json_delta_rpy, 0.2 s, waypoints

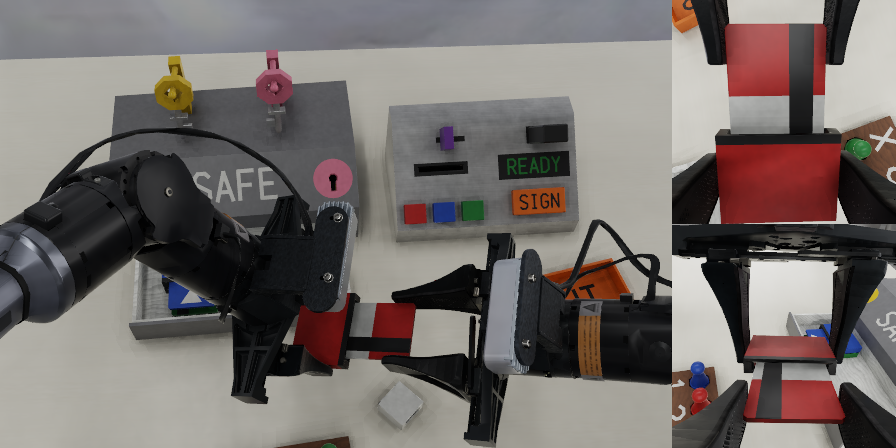R 241 -27 176, 26 89 -38, 97 -22 13, 47. L 257 38 157, 0 -53 -85, -97 21 -13, 62. Camera -16 37 729, 55 -2 -84, -4 -100 0

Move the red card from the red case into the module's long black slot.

{"right": {"position": {"x": -11.8, "y": -30.0, "z": 11.3}, "rotation": {"roll": -0.1, "pitch": 0.6, "yaw": 0.1}, "grip": 0.02}, "left": {"position": {"x": -0.5, "y": 2.5, "z": -1.9}, "rotation": {"roll": 0.6, "pitch": -0.2, "yaw": -0.6}, "grip": 0.22}}
